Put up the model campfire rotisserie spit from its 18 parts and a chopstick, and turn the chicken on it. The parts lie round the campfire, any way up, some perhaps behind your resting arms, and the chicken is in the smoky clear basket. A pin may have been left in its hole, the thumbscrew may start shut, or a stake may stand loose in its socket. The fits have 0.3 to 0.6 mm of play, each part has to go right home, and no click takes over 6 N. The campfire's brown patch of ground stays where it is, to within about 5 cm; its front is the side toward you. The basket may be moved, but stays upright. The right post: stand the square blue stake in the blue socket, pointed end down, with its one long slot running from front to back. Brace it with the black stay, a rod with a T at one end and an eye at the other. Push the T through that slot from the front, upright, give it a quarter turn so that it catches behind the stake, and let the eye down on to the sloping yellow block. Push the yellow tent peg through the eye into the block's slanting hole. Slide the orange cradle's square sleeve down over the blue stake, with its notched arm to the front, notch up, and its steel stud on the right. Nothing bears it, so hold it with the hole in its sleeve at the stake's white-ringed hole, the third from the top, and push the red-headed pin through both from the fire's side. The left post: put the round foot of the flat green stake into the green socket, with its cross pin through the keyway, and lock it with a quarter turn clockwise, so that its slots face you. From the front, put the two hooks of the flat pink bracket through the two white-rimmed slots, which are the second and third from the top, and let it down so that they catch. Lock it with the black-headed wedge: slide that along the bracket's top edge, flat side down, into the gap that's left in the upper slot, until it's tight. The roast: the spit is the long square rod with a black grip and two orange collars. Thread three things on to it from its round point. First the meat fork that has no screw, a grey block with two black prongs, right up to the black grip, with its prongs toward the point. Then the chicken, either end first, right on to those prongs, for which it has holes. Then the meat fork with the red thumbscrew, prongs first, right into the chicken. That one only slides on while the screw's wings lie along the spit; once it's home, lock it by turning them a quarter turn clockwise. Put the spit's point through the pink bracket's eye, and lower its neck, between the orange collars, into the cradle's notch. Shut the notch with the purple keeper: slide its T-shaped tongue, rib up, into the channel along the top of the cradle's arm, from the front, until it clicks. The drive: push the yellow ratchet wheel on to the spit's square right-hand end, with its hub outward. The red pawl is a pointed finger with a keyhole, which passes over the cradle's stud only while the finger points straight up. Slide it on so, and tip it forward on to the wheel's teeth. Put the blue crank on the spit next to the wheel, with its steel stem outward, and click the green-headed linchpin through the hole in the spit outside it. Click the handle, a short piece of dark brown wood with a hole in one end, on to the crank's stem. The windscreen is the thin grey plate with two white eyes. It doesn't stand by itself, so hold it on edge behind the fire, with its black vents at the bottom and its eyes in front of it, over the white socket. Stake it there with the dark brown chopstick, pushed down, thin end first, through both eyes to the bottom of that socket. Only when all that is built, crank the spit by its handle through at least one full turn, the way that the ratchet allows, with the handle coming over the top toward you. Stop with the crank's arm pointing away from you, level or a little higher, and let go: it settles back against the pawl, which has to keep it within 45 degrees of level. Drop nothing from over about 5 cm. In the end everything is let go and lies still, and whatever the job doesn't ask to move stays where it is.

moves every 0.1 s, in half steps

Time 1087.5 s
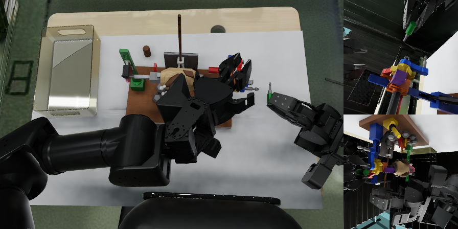C573 R543663306415498553499400495011e632607228 L529643322559516579421533552022e412651266

R435534479491500505490
R453510501
R463502503
R480498504
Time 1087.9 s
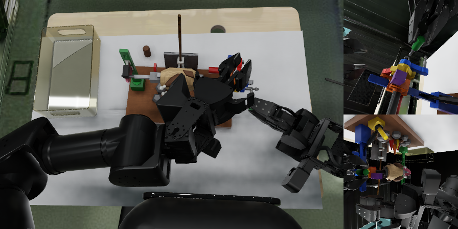C573 R535665305415499553500400498011e630606236 L529643322559516579421533552022e412651266

R491498500
hold
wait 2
R497498505498502504490
R496498509497502505490
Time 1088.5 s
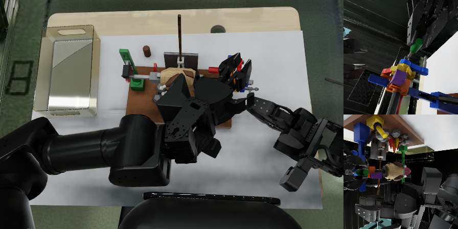C573 R534665306416497553502400499011e630606237 L529643322559516579421533552022e412651266

R498500510
R501502512
R501500512
R500500509
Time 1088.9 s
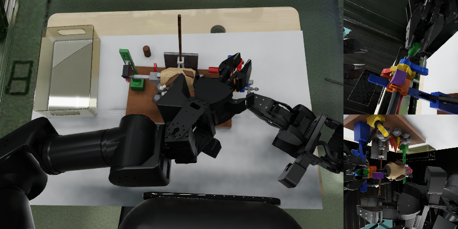C573 R534665308416497554503400499011e629606240 L529643322559516579421533552022e412651266

R502500510500494500490
R506500511500490500490
R505500509499494497490
R504502506
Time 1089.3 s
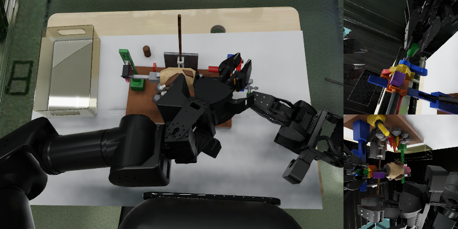C573 R535665309413497550503400499011e628605242 L529643322559516579421533552022e412651266

R503502503
R503502503
R503502503
R503502503
R503502503
R503502503
R503502503
R503502503
R503502503
R503502503
R503502503
R502502505500500500490
R501502507499498502490
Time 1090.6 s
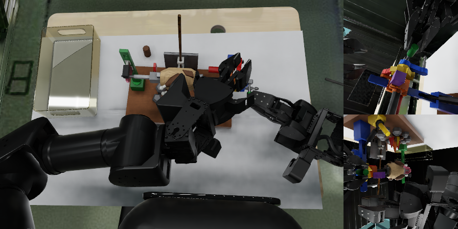C573 R535665310413497549504400500011e628605242 L529643322559516579421533552022e412651266

R502500510499492502490
R503500512500488500490
R502500514501494498490
R500500513
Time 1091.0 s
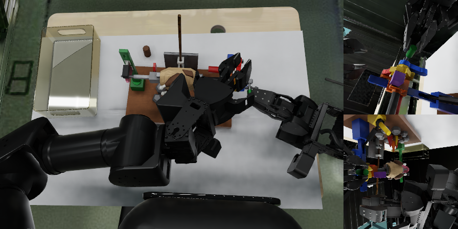C573 R535665311411496545505400500011e627605245 L529643322559516579421533552022e412651266

R498502514499510497490
R496502518499520497490
R498502510500514500490
R500502509
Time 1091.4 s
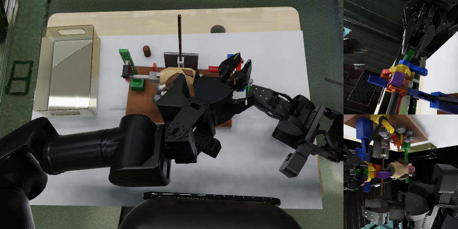C573 R535665313415496552505400500011e627605244 L529643322559516579421533552022e412651266

R500502509
R500502509
R500502504
R502502501
hold
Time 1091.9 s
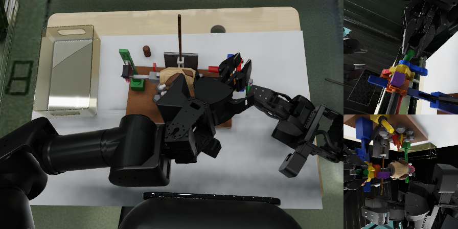C573 R534665313415496552505400500011e627606245 L529643322559516579421533552022e412651266

hold
hold
hold
R502502501499500497515 L482474516494494493514
R502502501499500497515 L462448531491490487514
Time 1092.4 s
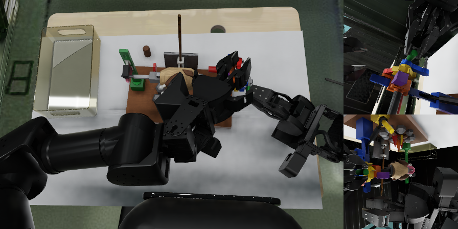C573 R534665313415497552504400500017e627605244 L527641324558517579421537549029e411650266

R502500501500500500512 L441418552488484479510
L431408563482482476500
R510500493 L422406574479478473500
R517498488 L416410582477474469500
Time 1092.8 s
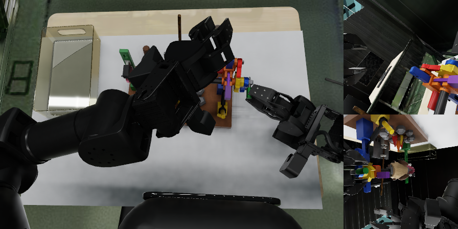C573 R535665312415497552504400500024e628606243 L513624336551520584425558532035e408645269

R527500484 L410426589470472469500
R533500482 L404434592468470470500
R535502481 L400450592464468468500
R537500482 L397464593463468465500e513492515
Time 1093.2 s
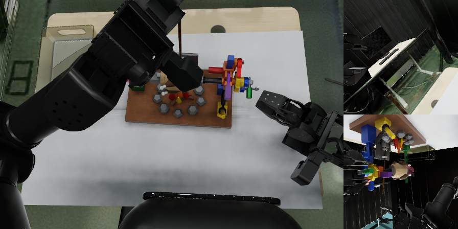C573 R541665308415497552504400500024e630606237 L495614354539533586437578499035e408640272

R531498486 L393490589457468465500e516498512
R525500489 L390510586451468464500
R513500495 L395538575446468464500
R507500499 L399554566444470463500
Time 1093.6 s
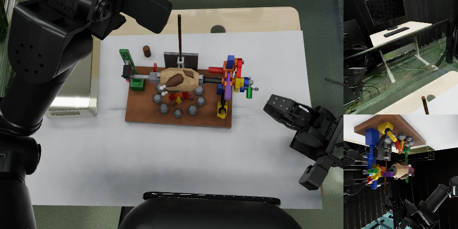C573 R545665306415497552504400500024e631606232 L474619369532555577463582457035e411640274

L414580548442472462500
L421594536441474462500
L442616515438480462500
L450626503440482463500
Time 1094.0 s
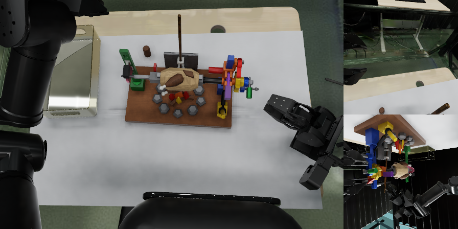C573 R545665306415497552504400500024e631606232 L461639375539574554492562422035e414641275

L471632487442486462500
L483636475442488462500
L502634463444492463500
L513632458448494465500
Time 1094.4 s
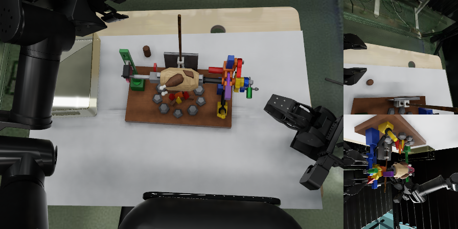C573 R545665306415496552504400500024e631606232 L459666369557578527510526404035e418646273

L525624454455496468500
L533618453461496471500
L523590464475498482500
L511570476486498491500e495512487
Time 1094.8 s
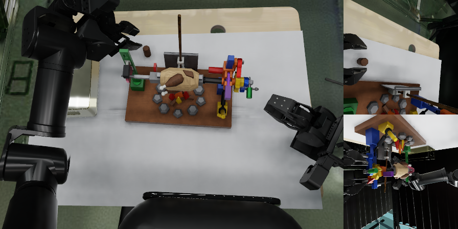C573 R545665306415496552504400500024e631606232 L465686361570571511514501401035e422652270

L501544487e487504490
L496538489
L498520495
L497508497
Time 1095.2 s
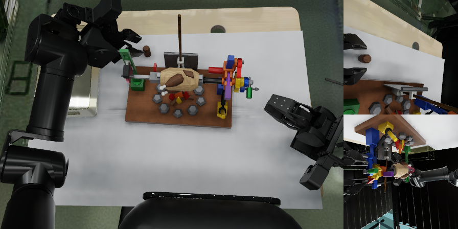C573 R545665306415496552504400500024e631606232 L465692359570571510514499401035e421653269

hold
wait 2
L508510502
L519520502503500499500
L526526501
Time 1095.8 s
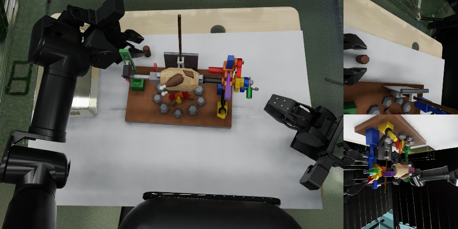C573 R545665306415496552504400500024e631606232 L467694360570570511514501401035e422654268

L526528501
L522522501
L516514503
L507506503
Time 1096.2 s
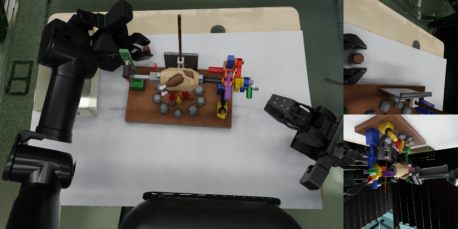C573 R545665306415496552504400500024e631606232 L471698360571570510514500401035e424654269

L504502502
hold
hold
L502500501500500500465
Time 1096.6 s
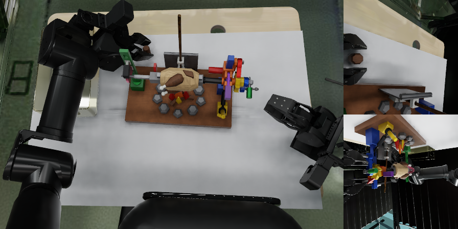C573 R545665306415496552504400500024e631606232 L471698360570570510514500401030e424654269

L500498500500500500465
L500500500500500500476
L500500500500500500481
L500500500500500500481
L500500500500500500481
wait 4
L494480504
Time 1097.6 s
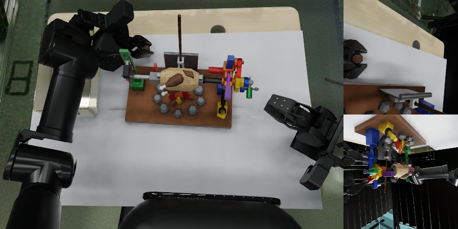C573 R545665306415496552504400500024e631606232 L471698360570570510514500401019e424654269

L490462507
L476438509
L466428506
L443416500
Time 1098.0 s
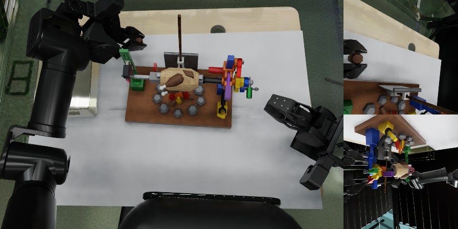C573 R545665306415496552504400500024e631606232 L466686361570570510514500401019e420651270

L427410491503502499490
L417416466503504499490
L419426442e412484457
L431450411500504500490e403494429
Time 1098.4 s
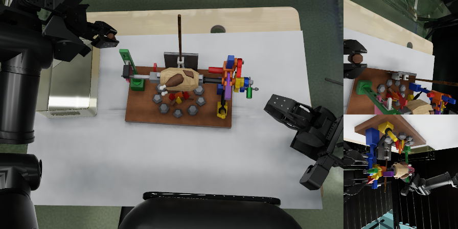C573 R545665306415496552504400500024e631606232 L450670352572569509512500401019e407649263

L447468392
L474484376500506500490
L485488370
L510496368500504500490e436496391
